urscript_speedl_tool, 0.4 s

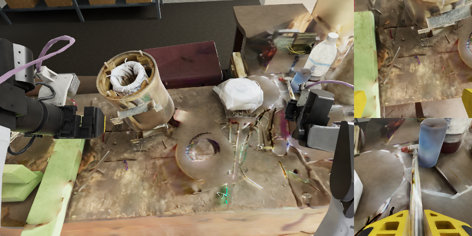R 381 614 509, 22 45 86, 97 1 -25, 13. L -251 388 286, 5 87 48, 100 -3 -5, 94. Camera 706, -5 80 60, 100 6 0

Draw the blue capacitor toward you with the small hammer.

speedl(in_tool([-0.096, 0.009, -0.086, 0.01, 0.15, -0.01]), a=5) # right
rq_move(255) # right
speedl(in_tool([0.000, 0.000, 0.000, 0.00, 0.00, 0.00]), a=5) # left
rq_move(0) # left
